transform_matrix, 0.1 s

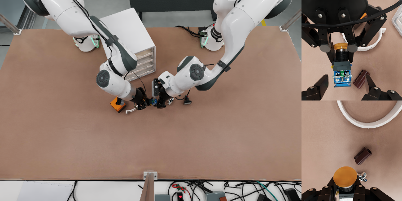R 559 -9 151, -1 45 -89, -100 -2 0, 33. L 546 42 157, 0 -46 -89, -100 -2 1, 71. Camera 828 30 933, -34 -2 -94, 0 100 -2
right matrix: 0.019 -1.000 -0.013 0.559 -0.895 -0.023 0.446 -0.009 -0.446 0.003 -0.895 0.151; gripper: 0.033
left matrix: 0.020 -1.000 -0.002 0.546 -0.889 -0.017 -0.457 0.042 0.457 0.011 -0.890 0.157; gripper: 0.071

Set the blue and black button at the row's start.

right matrix: 0.018 -1.000 -0.012 0.559 -0.894 -0.022 0.447 -0.009 -0.447 0.003 -0.895 0.151; gripper: 0.000
left matrix: 0.018 -1.000 0.008 0.555 -0.893 -0.019 -0.450 0.034 0.450 0.001 -0.893 0.152; gripper: 0.070
